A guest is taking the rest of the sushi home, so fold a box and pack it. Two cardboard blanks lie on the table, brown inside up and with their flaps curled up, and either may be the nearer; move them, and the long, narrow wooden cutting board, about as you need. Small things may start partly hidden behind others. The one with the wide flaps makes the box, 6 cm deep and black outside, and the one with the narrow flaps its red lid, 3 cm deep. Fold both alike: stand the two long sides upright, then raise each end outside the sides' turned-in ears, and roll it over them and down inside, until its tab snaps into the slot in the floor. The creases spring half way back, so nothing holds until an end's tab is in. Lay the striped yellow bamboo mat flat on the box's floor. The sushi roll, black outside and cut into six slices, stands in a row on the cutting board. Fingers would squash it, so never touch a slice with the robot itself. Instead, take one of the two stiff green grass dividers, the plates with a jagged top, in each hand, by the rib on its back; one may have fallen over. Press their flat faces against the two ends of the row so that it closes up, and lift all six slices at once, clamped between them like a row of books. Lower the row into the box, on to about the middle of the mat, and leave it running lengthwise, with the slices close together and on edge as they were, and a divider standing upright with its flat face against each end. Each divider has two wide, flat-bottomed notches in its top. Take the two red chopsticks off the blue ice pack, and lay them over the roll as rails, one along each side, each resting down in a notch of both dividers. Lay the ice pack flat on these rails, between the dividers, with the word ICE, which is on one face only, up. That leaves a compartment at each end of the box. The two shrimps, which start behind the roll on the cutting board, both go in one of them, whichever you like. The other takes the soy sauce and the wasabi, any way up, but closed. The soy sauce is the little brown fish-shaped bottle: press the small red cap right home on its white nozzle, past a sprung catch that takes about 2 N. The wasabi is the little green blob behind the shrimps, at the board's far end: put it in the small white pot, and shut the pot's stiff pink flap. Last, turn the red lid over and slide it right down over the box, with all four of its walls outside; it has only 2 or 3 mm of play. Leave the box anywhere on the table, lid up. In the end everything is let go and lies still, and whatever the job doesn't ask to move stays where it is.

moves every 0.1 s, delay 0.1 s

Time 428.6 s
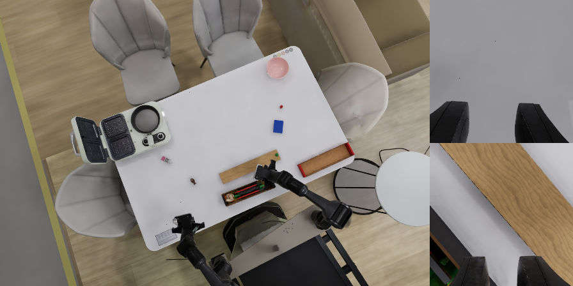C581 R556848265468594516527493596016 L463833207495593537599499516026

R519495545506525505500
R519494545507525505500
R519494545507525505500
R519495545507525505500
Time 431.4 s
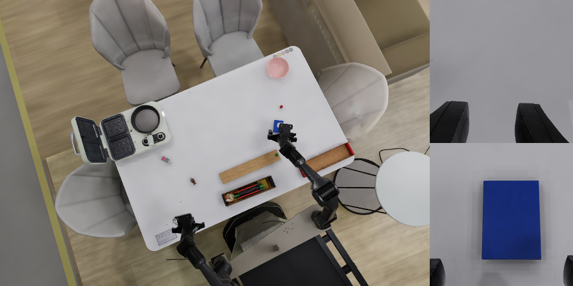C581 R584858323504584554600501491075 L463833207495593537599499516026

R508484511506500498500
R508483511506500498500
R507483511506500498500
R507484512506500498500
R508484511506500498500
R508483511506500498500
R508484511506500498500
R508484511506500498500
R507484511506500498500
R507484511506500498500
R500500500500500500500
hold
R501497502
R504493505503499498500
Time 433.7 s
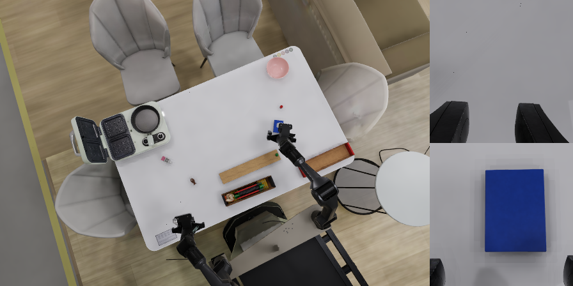C581 R583860321503586550599503490075 L463833207495593537599499516026

R509483512505500498500
R508483512505500498500
R508483511505500498500
R508483511505500498500
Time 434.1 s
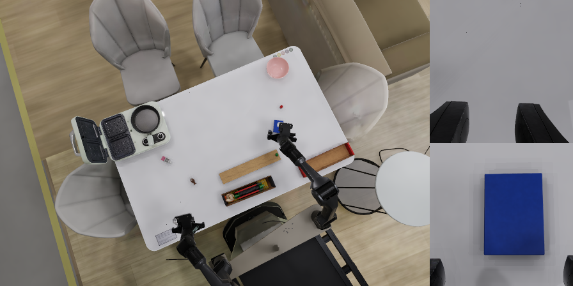C581 R584859322502586550599503490075 L463833207495593537599499516026

R508483511505500498500
R508483511505499498500
R508484511505499497500
R508484511505500497500
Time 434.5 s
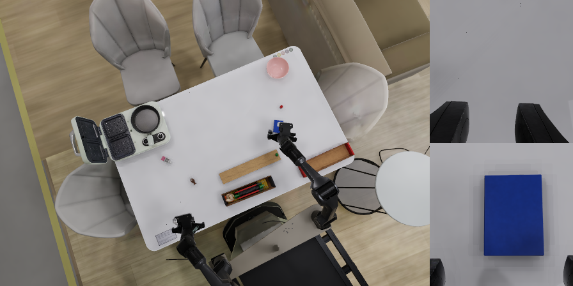C581 R584859322502586550599503490075 L463833207495593537599499516026

R508484511505500498500
R507484510505500498500
R507485510505500498500
R507485510505500498500
R507485510505500498500
R507485510505500498500
R507485510505500498500
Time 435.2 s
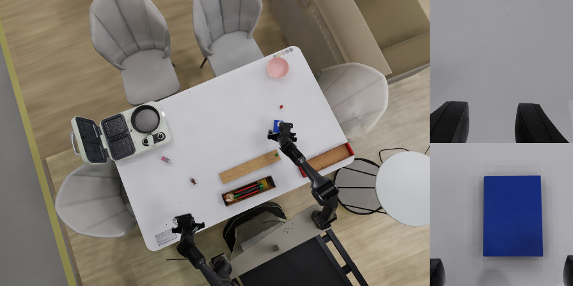C581 R584859322503587550600502490075 L463833207495593537599499516026

R507487509505500498500
R505489506504500498500
R503492503
R502492502
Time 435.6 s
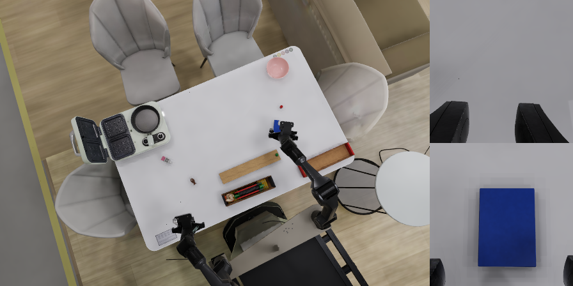C581 R585857324504585552600500491075 L463833207495593537599499516026

R501493502
R501493502
R501493502
R501493502
R501493502
R501493502
R500495501
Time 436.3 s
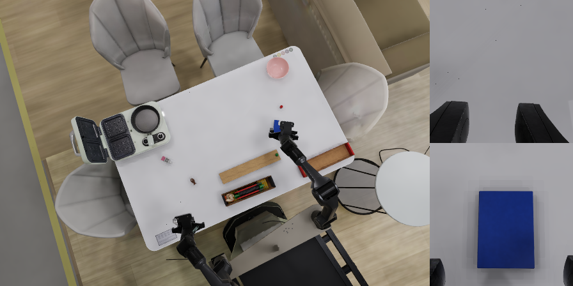C581 R586857325505585553600500491075 L463833207495593537599499516026

R500498500
hold
hold
hold
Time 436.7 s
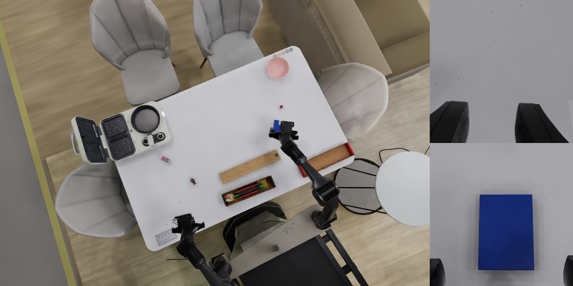C581 R586855325504584554600501491075 L463833207495593537599499516026

R501499501501500500500
R501498502504500499500
R501497503506500498500
R500499502504499499500
R498501501
R496502499
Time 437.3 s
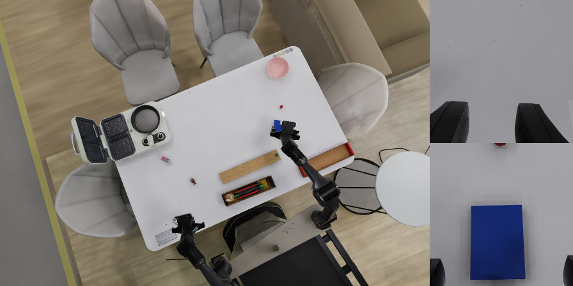C581 R588854326507581558599500488075 L463833207495593537599499516026

R496502498
R496502498
R496502499
R496502499
R495503499
R495503499
R496502499
R496502499
R495503499
R495503499
R496502499
R496515503
R496526506500499500500
R495528506
